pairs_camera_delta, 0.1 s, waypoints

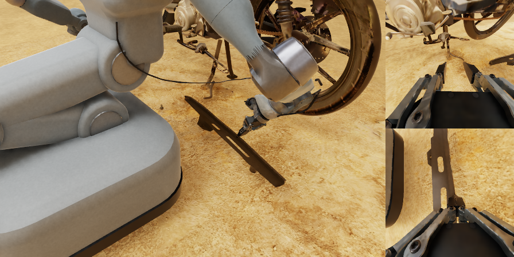R 172 28 1124, -50 53 69, 80 -3 60, 1. L -222 -384 1364, 88 22 43, 24 57 -78, 41. Camera 767, 0 -81 -59

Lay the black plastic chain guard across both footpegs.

R: position x=-10 y=-30 z=-10 rotation rx=+4.9 ry=+0.5 rz=+0.9 grip=-1 | L: position x=+0 y=+0 z=+0 rotation rx=+0.0 ry=-0.1 rz=+0.0 grip=-1
